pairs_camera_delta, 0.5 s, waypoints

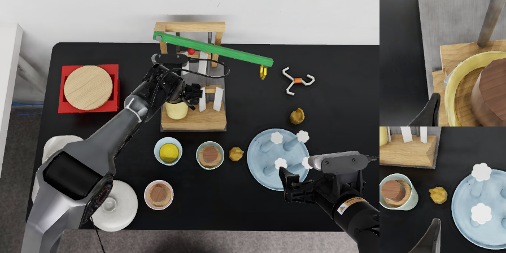R 234 90 595, -17 -33 93, 98 -9 15, 88. L -35 -86 806, 10 2 100, 99 7 -10, 85. Camera 859, 0 -28 -96

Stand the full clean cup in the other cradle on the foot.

R: position x=-122 y=+42 z=+71 rotation rx=+4.0 ry=-10.2 rz=-17.5 grip=+5 | L: position x=-52 y=+25 z=-100 rotation rx=-1.0 ry=-0.5 rz=-0.5 grip=+1
